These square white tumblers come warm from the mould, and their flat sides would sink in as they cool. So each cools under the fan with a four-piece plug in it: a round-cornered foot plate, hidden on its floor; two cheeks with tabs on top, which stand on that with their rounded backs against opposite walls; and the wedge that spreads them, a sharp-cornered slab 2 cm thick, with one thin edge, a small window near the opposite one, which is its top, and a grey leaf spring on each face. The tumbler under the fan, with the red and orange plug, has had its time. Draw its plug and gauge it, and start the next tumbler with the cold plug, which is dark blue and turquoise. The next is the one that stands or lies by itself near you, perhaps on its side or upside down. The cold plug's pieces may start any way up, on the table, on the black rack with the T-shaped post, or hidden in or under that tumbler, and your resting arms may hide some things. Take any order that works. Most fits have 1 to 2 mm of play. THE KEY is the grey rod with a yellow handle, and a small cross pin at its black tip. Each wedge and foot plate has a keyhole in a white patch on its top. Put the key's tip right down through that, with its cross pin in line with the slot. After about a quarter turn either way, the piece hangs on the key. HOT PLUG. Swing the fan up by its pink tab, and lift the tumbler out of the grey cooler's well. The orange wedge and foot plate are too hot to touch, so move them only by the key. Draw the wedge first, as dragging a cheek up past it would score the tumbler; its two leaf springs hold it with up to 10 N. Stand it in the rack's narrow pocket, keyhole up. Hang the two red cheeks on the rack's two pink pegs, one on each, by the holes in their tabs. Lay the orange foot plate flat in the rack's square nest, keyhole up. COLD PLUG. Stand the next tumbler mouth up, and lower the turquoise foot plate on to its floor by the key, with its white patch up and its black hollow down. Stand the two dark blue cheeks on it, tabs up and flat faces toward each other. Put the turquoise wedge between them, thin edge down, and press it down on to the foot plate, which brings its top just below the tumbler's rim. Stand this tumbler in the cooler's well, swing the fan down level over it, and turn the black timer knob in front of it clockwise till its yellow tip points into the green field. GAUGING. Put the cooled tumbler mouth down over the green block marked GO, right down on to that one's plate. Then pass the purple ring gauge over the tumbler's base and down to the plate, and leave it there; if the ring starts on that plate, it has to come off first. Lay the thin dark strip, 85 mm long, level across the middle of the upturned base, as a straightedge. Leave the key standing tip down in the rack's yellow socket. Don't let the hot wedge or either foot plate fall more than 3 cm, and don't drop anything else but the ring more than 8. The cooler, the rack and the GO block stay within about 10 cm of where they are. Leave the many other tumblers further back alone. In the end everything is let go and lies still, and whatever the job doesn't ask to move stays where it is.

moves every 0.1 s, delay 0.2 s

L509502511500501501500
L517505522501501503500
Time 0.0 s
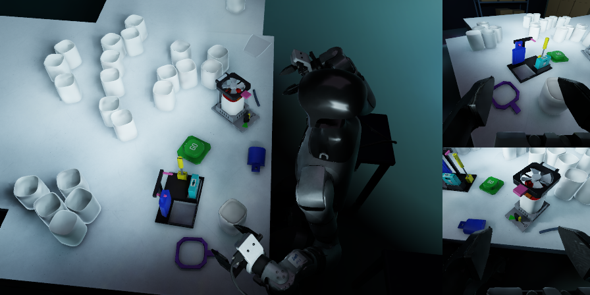C556 R560726463419559497499503600080e622721439 L511729332427525564565496576080e579737326

L529518531500502505500
Re500500500 L521514522499503504500e532495526
Re500500500 L511508511497503503500e523489506
Re500500500 L501497505498504503500e512489490
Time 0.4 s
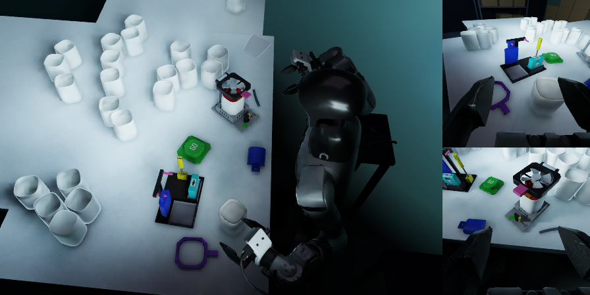C556 R560726463419559497499503600080e622721439 L517733338426522564564494576080e585739333

Re500500500 L499497504e507493494
Re500500500 L500498502e507493494
Re500500500 Le507493494
Re500500500 Le507492493
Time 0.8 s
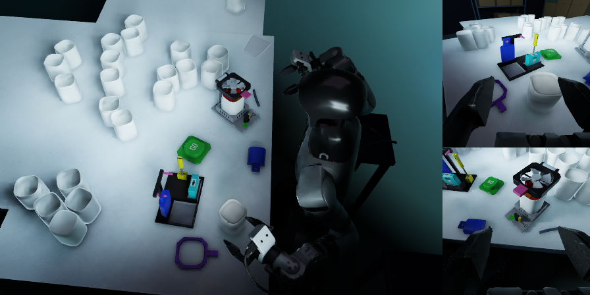C556 R560726463419559497499503600080e622721439 L518734340427522565566498575080e591736334

Re500500500 Le507491493
Re500500500 Le507491493
Re500500500 Le507490493
Re500500500 Le507490492
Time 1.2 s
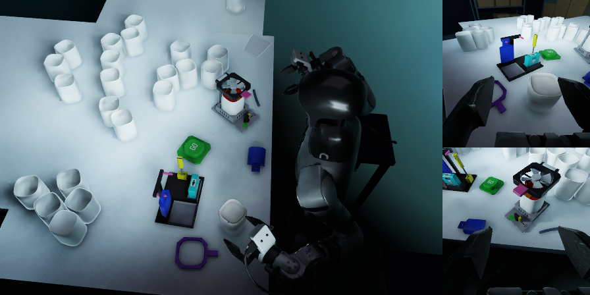C556 R560726463419559497499503600080e622721439 L518734340428522566567498574080e592733332

Re500500500 Le507490492
L514514511500500502500
Re500500500 L514515511e515495517
Re500500500 L510511508e512493509
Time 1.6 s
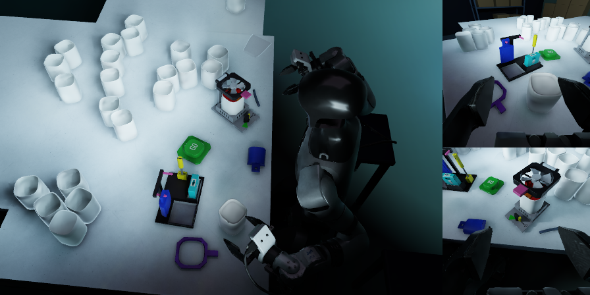C556 R560726463419559497499503600080e622721439 L519735341427520566567498574080e595731331

Re500500500 L503502503498503500500e506490491
Re500500500 Le505490491
Re500500500 Le505490491
Re500500500 Le505489492
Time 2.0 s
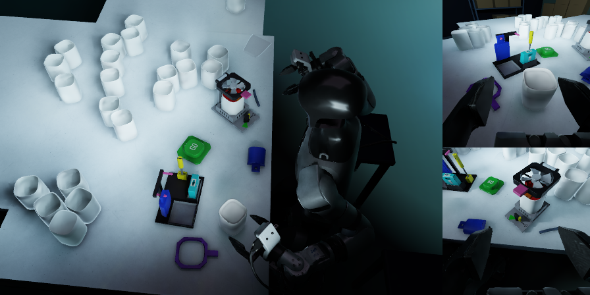C556 R560726463419559497499503600080e622721439 L522738343428521566567499574080e598729333

Re500500500 Le505489491
L506518512501500502500
Re500500500 L506518512e505500511
Re500500500 L504515509e504497504
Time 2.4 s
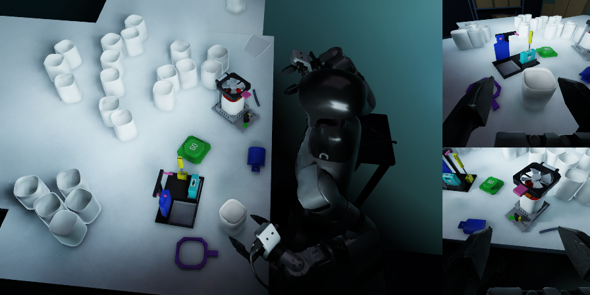C556 R560726463419559497499503600080e622721439 L522738343428520566567499574080e599726331

Re500500500 L502504504498502500500e503491489
Re500500500 L501502501e503490489
L507519513500501501500
Re500500500 L507518513e502501508
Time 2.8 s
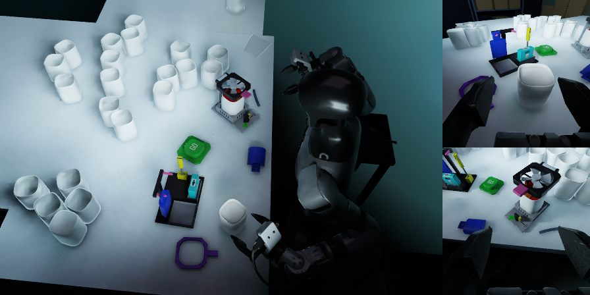C556 R560726463419559497499503600080e622721439 L523742346427519566567500574080e601726333

Re500500500 L505515509e502499502
L501516513
Re500500500 L500514510e498501498
Re500500500 L501510507e500498496
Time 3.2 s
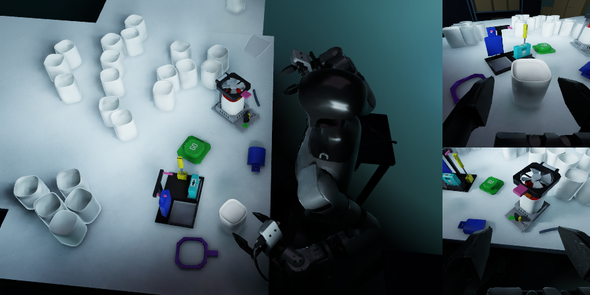C556 R560726463419559497499503600080e622721439 L525747349428517567568500574080e601726334

L500515511499501500500
L500513509
L501510507
L502503502
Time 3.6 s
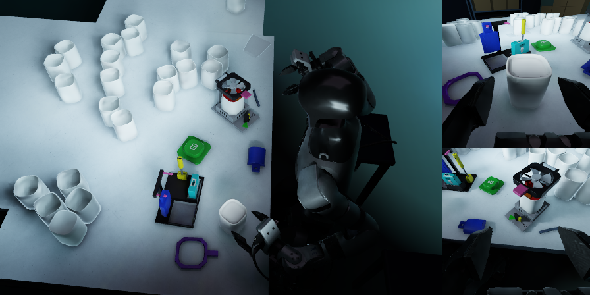C556 R560726463419559497499503600080e622721439 L524751352428517567568500573080e600727334

L502502501
L502501501
L502501501
hold
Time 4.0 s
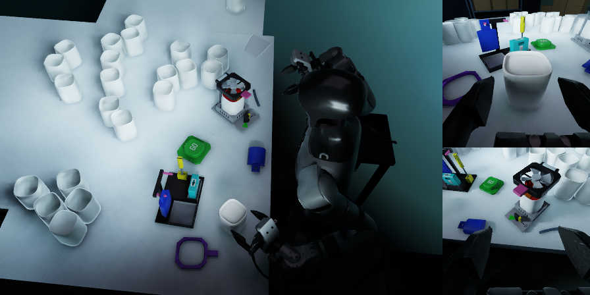C556 R560726463419559497499503600080e622721439 L524753353428517567568501573080e600728335

hold
hold
hold
Re500500500 Le500499496
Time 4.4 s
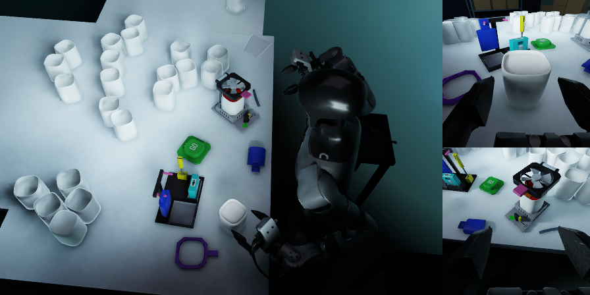C556 R560726463419559497499503600080e622721439 L524753354428518567568500573080e600728335

L493502508500498500500
L485504515500496500500
L480506520501497500500
L479506520
L484505516
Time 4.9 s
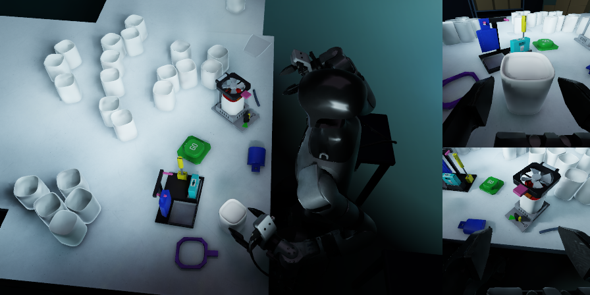C556 R560726463419559497499503600080e622721439 L521754356426517565566501575080e599729335

L489504512
L494502507500500499480
L497501504500500500480
L498500502500500500488
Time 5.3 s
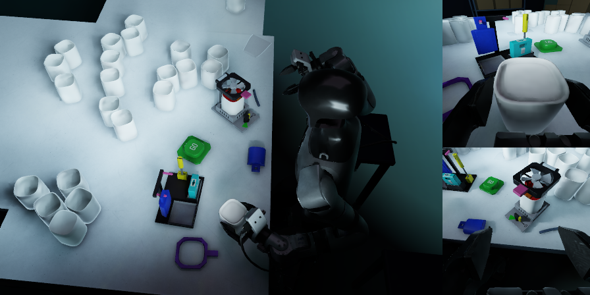C556 R560726463419559497499503600080e622721439 L516755361426518565566501575073e595733336

L499500502500500500489
L499500502501500500489
L499500502
hold
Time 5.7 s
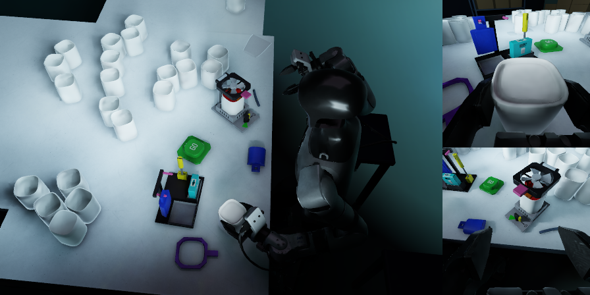C556 R560726463419559497499503600080e622721439 L516755361426518564566501575073e595733337

hold
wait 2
R488500488495496498500 L500494500
R475500476490492496500 L500489500
R460501460484487493500 L500480500
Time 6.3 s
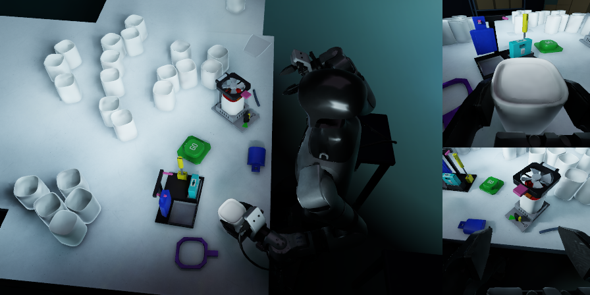C556 R559726462419559497498504600080e620721441 L515755362426518565566500575073e595733337

R455504451480485490500 L499474500
R452505442475481488500 L497474503493504507490
R451502439473480488500 L495477506486508514490
R450500440472480487500 L493481510478514521490
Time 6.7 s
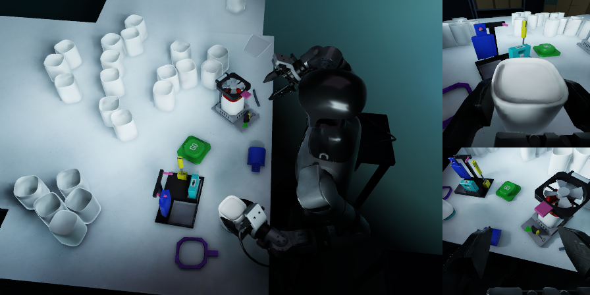C556 R544725452424562478486517597080e609716452 L516750362426518565566500575073e596732335

R451501445473481486500e447470517 L492481512474516526490
R451503448474483486500e440479507 L491484514471518528490
R450505450476484487500 L492487515470518529490
R452507447477484487500 L492491515470518529490
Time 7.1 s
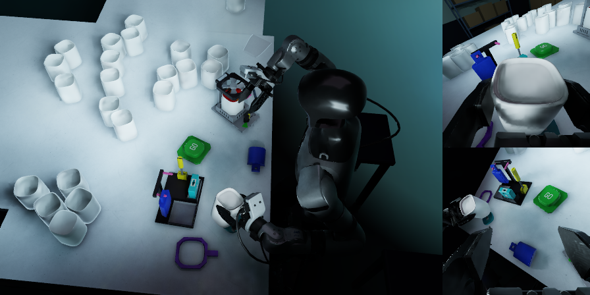C556 R525723432441558444467546582080e588709460 L513743366433518572573533560073e591734331

R453509450482486488500 L492494514471518528490
R461509457486489490500 L492498513471518528490
R465507463489492494500 L492499513471518528490
R479503480494496498500 L492500513470518528490
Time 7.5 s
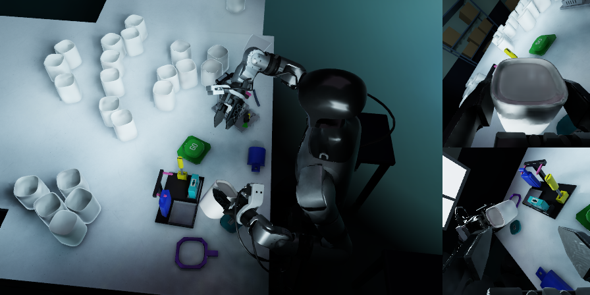C556 R508725413462545419461571558080e565708455 L510740372443523579564573525073e582736325

R489499492 L491500514471518528490
R496493499 L491501513471518527490
R497490498 L490502513471517527490
R497489497500499503500 L490501513471517527490
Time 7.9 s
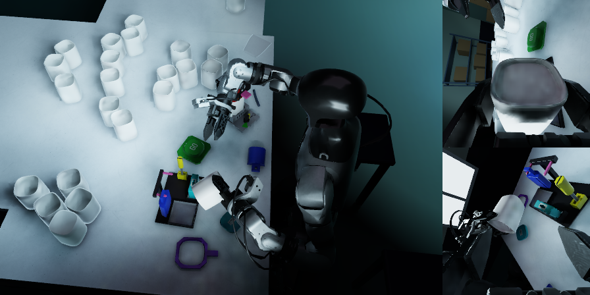C556 R501729407468542415463577552080e556707449 L507739378452535581532593479073e568736321

R497489497500499503500 L490501512471517527490
R498492497e500491503 L490500512471517527490
R499494498e501493503 L489500511471517527490
R500497498 L488499512471517528490
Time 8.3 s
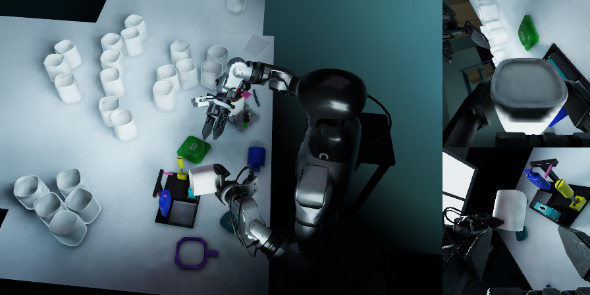C556 R501727406468542415461576552080e556706449 L505739383456545578498586449073e557734319

R500499498 L488498511471517528490
L487498511471516527490
L487497510470516527490
L487498508474514524490
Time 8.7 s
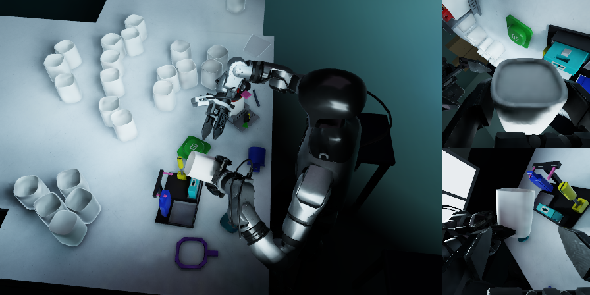C556 R501726406468541415460576552080e556705450 L502738389456556570459557429073e543730321

L488498506477512521490
L490499501486506513490
L492497498493501507490
L492497496498498503490
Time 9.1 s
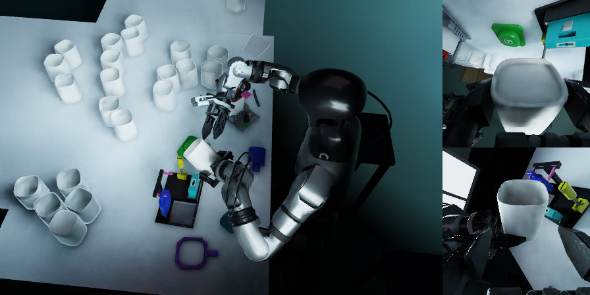C556 R501726406468541415461576551080e556705450 L500738394453563562432519429073e532725325

L492494497500498503490
L491492498501498503490
L491492498501498503490
L493492499502498502490
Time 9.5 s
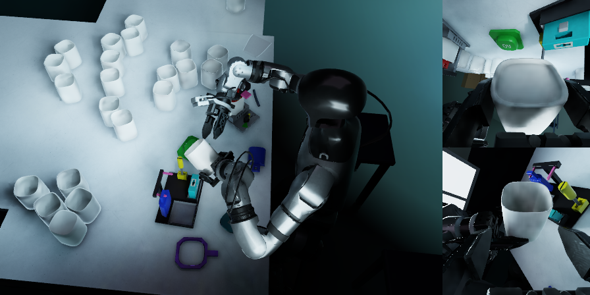C556 R501726406468541415461576551080e556705450 L500739393453564560432517428073e531724326

L495495499
L497497500
hold
hold
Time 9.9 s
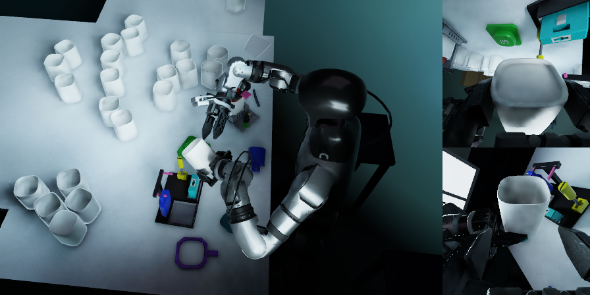C556 R501726406468541415461576551080e556705450 L499738393451563560433516428073e531724326

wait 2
R496505489
R492510478501499499500
R489513469
R488515470
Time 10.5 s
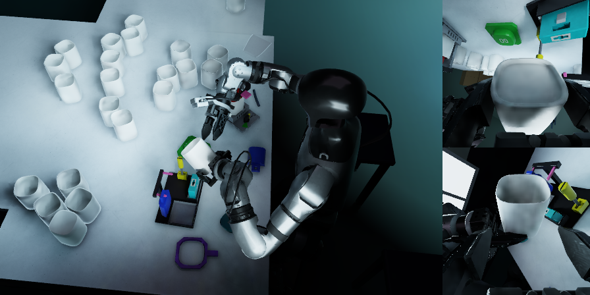C556 R500727404468541415460576552080e555705449 L498737393450563560433517427073e531724326

R491513476
R493510483
R496506492501500501479
R498504496501500500479
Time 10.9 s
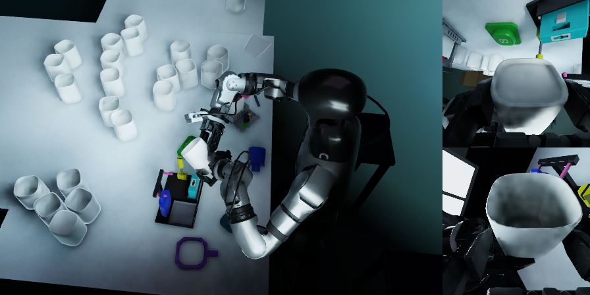C556 R496731394469541414461576551080e551708443 L498737393450563560433517427073e531724326

R500501497500499500488
R501501497500499500489
R501501497500499500489
R501501497
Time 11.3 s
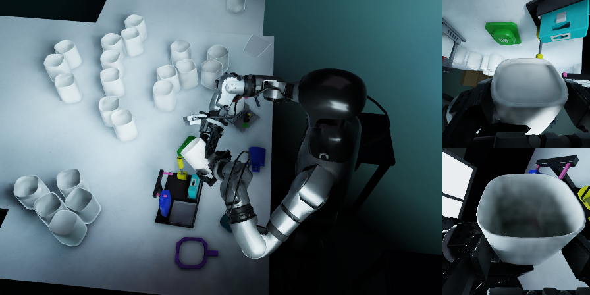C556 R495732393468542415461576552071e550709442 L498737393450562560433517427073e531723326

R501501498
R501501498
R501501498
R501500498
hold
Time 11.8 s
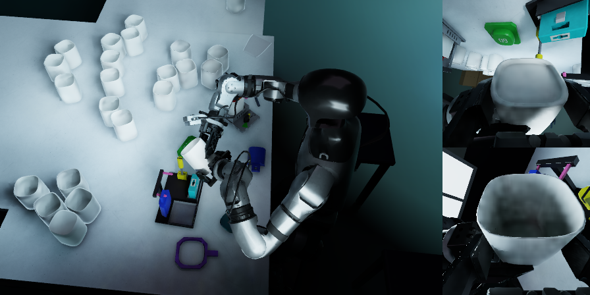C556 R495732393468542415461576552071e550709442 L498737393450562560433516427073e531723326

hold
L501500500500500500514
L501500500500500500508
L501500500500500500506
R499499503
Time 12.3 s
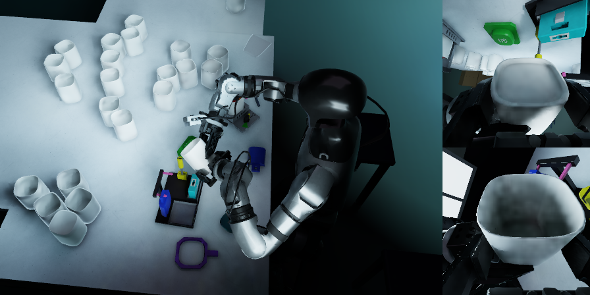C556 R496733392470542415461576552071e550709442 L498737393449562560434516427078e531724326

R499499503
R499499502
hold
hold
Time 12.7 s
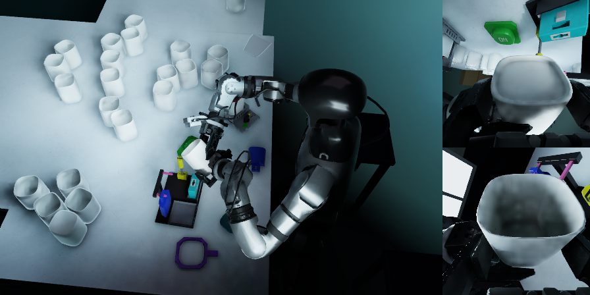C556 R496733392469542415461576552071e550709442 L498737393449562560433516427079e531723326

L503497497
L506494494
L511487488
L514482483
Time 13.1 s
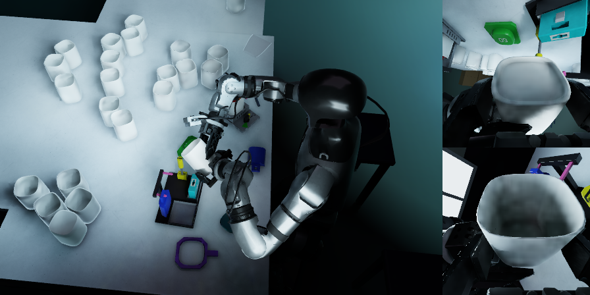C556 R496732393469542415461576552071e550709442 L499737392450562560433516427079e531723325

L515479483
L515479485
L521493483500497490500
L527507479499494480500
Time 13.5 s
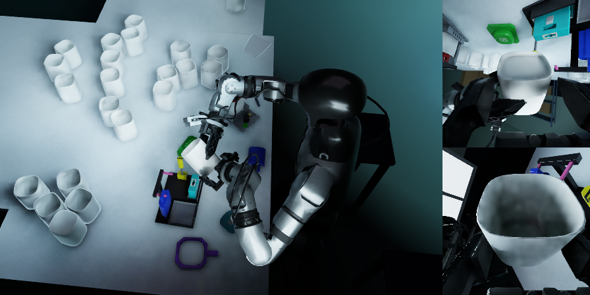C556 R496732393469542415461576552071e550709442 L504731386449563559433515427079e534718319

R514507503503500506490 L530521477499489468500
R527514506507500511490 L528526476499485463500
R541519513512498522490 L520530476498481460500
R545519516515496530490 L514531477497479460500
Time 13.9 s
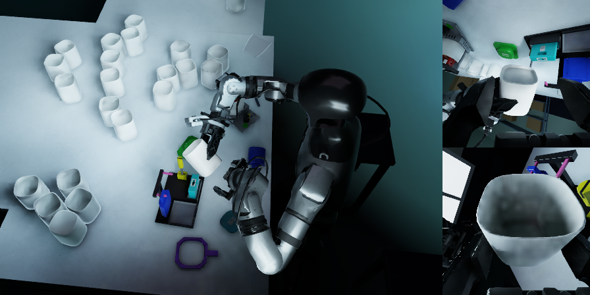C556 R500737395466545417459572556071e557712445 L514737378466578553448531420079e538715313

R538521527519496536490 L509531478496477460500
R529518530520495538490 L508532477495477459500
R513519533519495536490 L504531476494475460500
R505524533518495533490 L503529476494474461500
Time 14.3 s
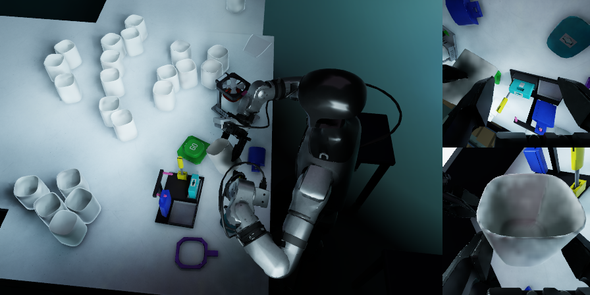C556 R515747405453548426438543566071e576720454 L517747370494590543489543410079e541714311

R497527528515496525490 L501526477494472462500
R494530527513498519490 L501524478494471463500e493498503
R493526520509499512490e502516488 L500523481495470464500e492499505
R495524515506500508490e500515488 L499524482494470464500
